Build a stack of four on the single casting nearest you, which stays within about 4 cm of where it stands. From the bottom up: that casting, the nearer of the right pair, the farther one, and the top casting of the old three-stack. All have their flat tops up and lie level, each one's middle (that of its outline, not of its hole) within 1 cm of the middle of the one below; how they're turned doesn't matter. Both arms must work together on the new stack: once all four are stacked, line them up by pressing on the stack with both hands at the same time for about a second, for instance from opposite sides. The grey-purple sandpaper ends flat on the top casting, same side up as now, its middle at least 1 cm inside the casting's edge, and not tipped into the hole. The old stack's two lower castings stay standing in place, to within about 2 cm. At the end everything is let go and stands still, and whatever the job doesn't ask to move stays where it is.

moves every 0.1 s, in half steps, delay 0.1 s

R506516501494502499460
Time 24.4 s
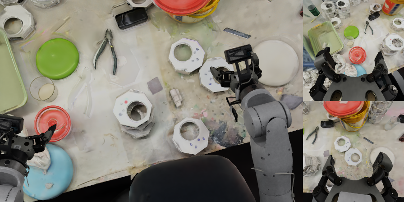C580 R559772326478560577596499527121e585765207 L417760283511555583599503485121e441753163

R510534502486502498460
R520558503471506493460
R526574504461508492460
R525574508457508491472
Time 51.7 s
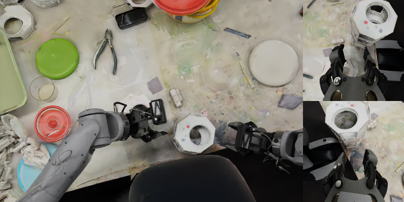C580 R562794277423558525531501595067e644698221 L506794286570570513522497402066e417747215

R568432592499550492500 L492488586489488543500
R567432590499552492500 L497492583489488543500
R565432587497550491500 L497504579489488545500
R565430587497548491500 L500510577489486545500
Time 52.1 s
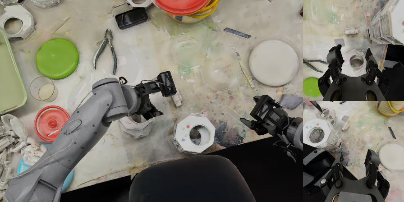C580 R575781295440563550565502576069e645688216 L504794302541590511532497405069e429742235

R553438573501534494500 L504528574486486546500
R539450557503522496500 L506542574486486546500e611434593
R524476530500512498500 L505556556490490537500e602438569
R511492510 L497560544493492531500
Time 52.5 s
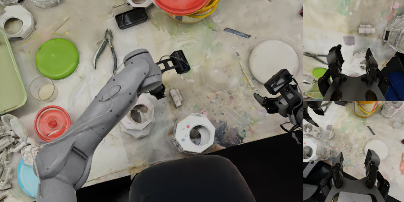C580 R583771307452564560578500563069e645685213 L506803316512599504541499409069e448733250

R508500501 L495554521495494519500
R508500501 L499538508499498506500
R508500501 L493522503
R504502499 L496508501
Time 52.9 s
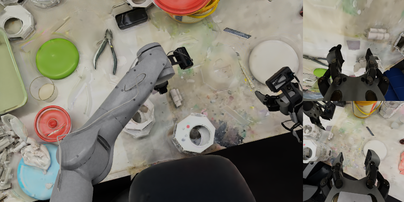C580 R583771307452565560578500563069e645685213 L505812318504600502543500410069e459729254

hold
hold
L497498504
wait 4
L498512500500496500500
L496524499500492500500
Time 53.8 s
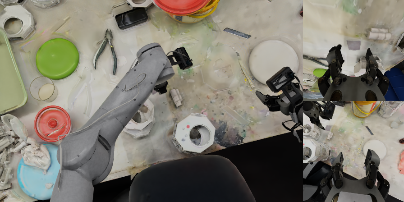C580 R584771307452565560578500563069e645685213 L505812319504600503544501410069e460729254

L499528496
L501528496
L503524496
L501522496
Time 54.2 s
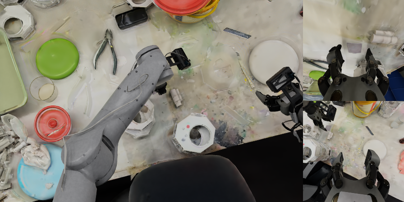C580 R584771307452565560578500563069e645685213 L504818319504600503546501411069e462729253

L502512498
L500504498
hold
hold
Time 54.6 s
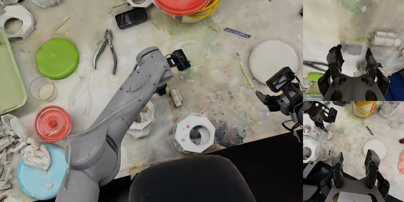C580 R584771307452565560578500563069e645685213 L505819318504600503546500411069e464729253

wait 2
L498504500500496500500
L498506500500494500500
L500508500
L504506499
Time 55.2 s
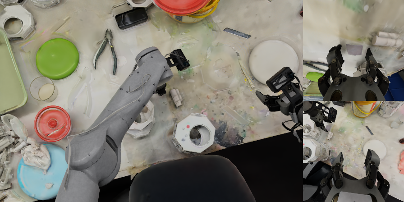C580 R584771307452565560578500563069e645685213 L504820318504600503549501413069e464729253

L504504499
L502504500
L502506500
L504504501
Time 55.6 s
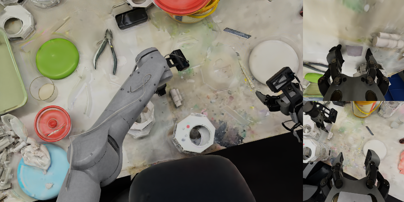C580 R584771307452565560578500563069e645685213 L504821318504600503549500413069e465729253

L500500500
L500500500
hold
hold
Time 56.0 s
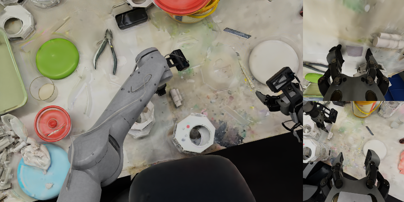C580 R584771307452565560578500563069e645685213 L504821319504600503549501413069e466728253

hold
hold
L502500500500500500468
L502500500500500500468
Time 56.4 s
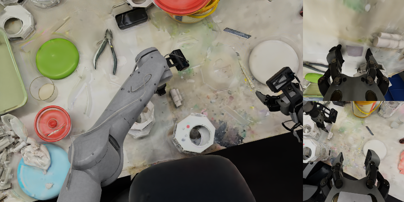C580 R584771307452565560578500563069e645685213 L504821319504600503549501413059e466728253

L503500496500500500479
L501498496500500500491
L498498498498500500491
L496500499500498500491e506498501
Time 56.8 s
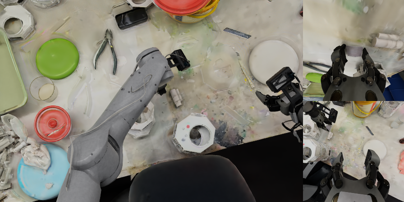C580 R584771307452565560578500563069e645685213 L504821318503600503548501412046e464729253

L500482500
L500466500e469504501
L500436502
L500414502
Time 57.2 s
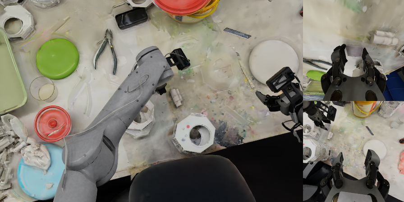C580 R584771307452565560578500563069e645685213 L504814318503600502549501413046e460729254

L504392501
L507380493
L528394462502498498490
L545414432502496498490e440436531
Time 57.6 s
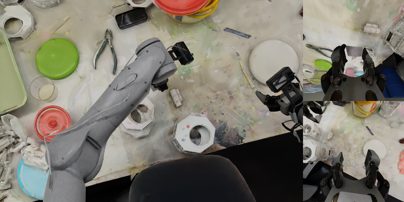C580 R584771307452565560578500563069e645685213 L508791314505600502552499414046e451725256

L544440414501500504490
L545450410
L552458401502500502490
L554458401
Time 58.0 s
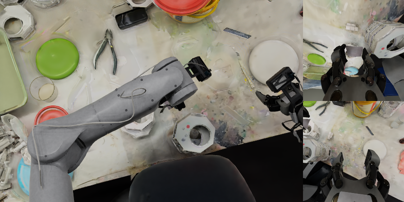C580 R584771307452565560578500563069e645685213 L519780295504600503554500416047e445716260

L549480413500500500490
L544500426
L524524453e515486506
L512534476e509480508
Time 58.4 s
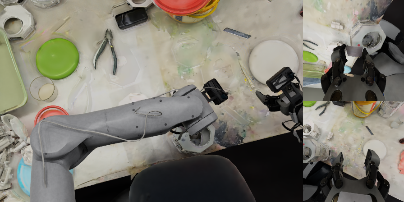C580 R584771307452565560578500563069e645685213 L528780279505600502554499416047e447713262

L496530497
L498524500
L500512500
L500504498e503486505
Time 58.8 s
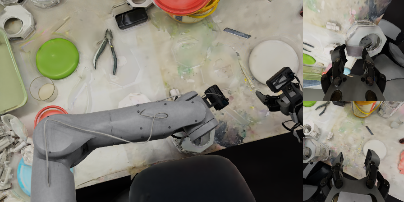C580 R584771307452565560578500563069e645685213 L527785279504600503554500416047e448711262

Le503484505
hold
hold
hold
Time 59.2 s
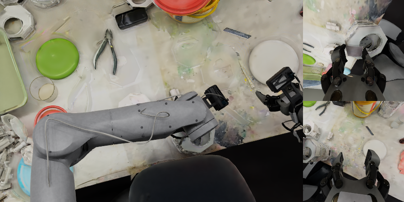C580 R584771307452565560578500563069e645685213 L527785279504600503554500416047e448710263

L502500498500500500524
L502498500500500500524
L498480500500500500517e500462510
L494460501e496444514
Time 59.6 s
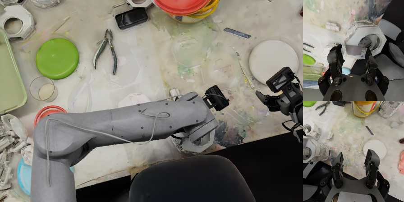C580 R584771307452565560578500563069e645685213 L528783278504600501554499416069e446707263

L455442513
L421436516
L392442519
L378450517e389440472
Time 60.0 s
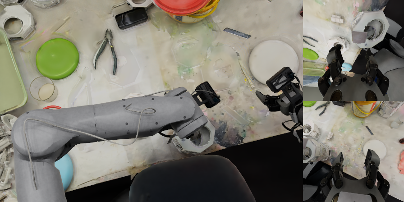C580 R584771307452565560578500563069e645685213 L514772280504600502554500416069e436697263

L390464515e405440471
L413472514
L454486507
L483496503
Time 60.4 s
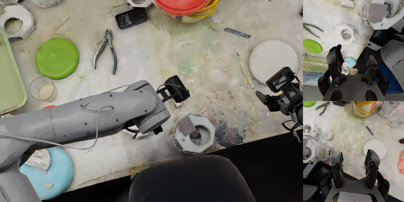C580 R584771307452565560578500563069e645685213 L497766283504600503554500416069e421690258

hold
hold
hold
hold
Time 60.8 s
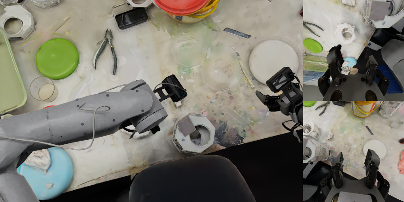C580 R584771307452565560578500563069e645685213 L497766283504600503554500416069e420690258

hold
hold
hold
hold
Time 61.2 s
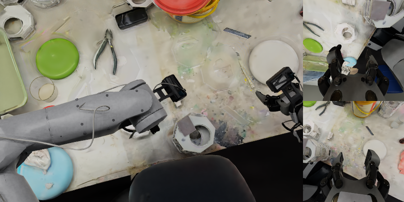C580 R584771307452565560578500563069e645685213 L497766283504600503554500416069e420690257

hold
hold
hold
hold
